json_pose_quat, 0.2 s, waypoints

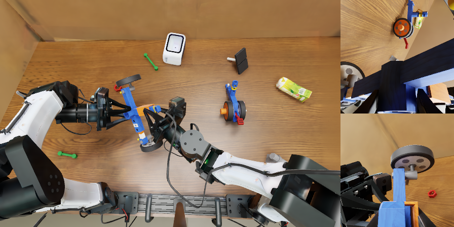R 265 98 232, 69 72 0, 61 -58 -53, 27. L 271 183 195, 17 -89 -42, 41 -33 85, 33. Camera 42 6 748, 38 5 -92, 2 -100 -5
{"right": {"position": [0.265, 0.098, 0.232], "rotation": [0.448, -0.701, -0.087, -0.548], "gripper": 0.027}, "left": {"position": [0.271, 0.183, 0.195], "rotation": [0.535, 0.813, 0.227, -0.043], "gripper": 0.033}}

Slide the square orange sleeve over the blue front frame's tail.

{"right": {"position": [0.263, 0.098, 0.228], "rotation": [0.448, -0.706, -0.091, -0.542], "gripper": 0.008}, "left": {"position": [0.271, 0.181, 0.199], "rotation": [0.541, 0.809, 0.227, -0.045], "gripper": 0.012}}
